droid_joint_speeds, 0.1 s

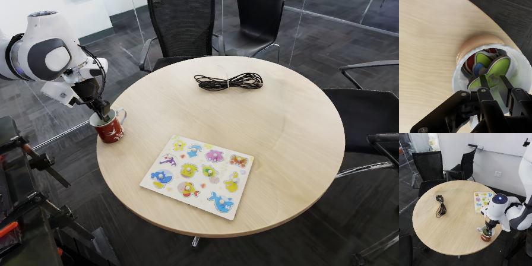R joints 24 43 -1 -134 -11 178 18, 423 198 89, 1 -1 -100, -26 96 -1, 20. Camera 341 -493 589, 39 56 -73, 75 -65 -9

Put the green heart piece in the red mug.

[-0.02, -0.13, 0.02, -0.07, 0.00, -0.07, -0.01, 0.70]
